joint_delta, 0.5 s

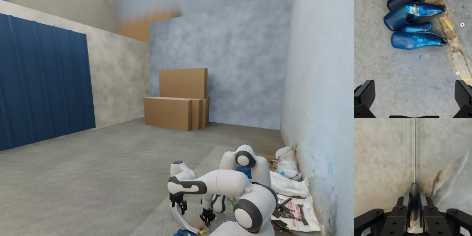R joints 19 10 4 -161 -4 171 20, 334 -79 20, -1 0 -100, -62 -78 0, 9. L joints 1 -40 0 -153 0 112 46, 330 230 314, -1 0 -100, -100 1 1, 85. Camera -385 840 1116, 75 -63 -21, -64 -76 0

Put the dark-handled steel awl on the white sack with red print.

R421380475499542383387491
